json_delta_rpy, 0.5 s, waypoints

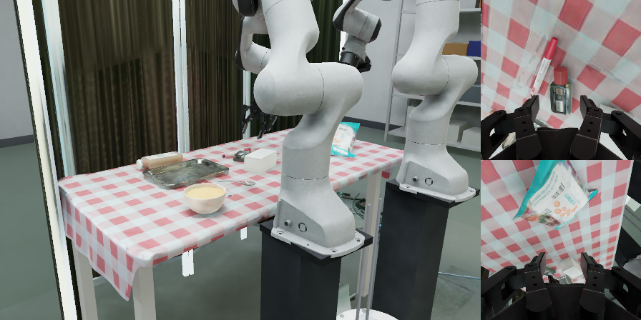R 463 -369 232, -11 56 -82, -96 15 24, 46. L 557 -18 95, 9 36 -93, -81 -52 -28, 54. Camera -651 904 468, 77 -56 -30, -58 -81 0

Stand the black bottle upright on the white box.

{"right": {"grip": 0.55}, "left": {"position": {"x": 13.6, "y": 0.6, "z": -43.2}, "rotation": {"roll": -0.3, "pitch": -0.2, "yaw": 0.3}}}
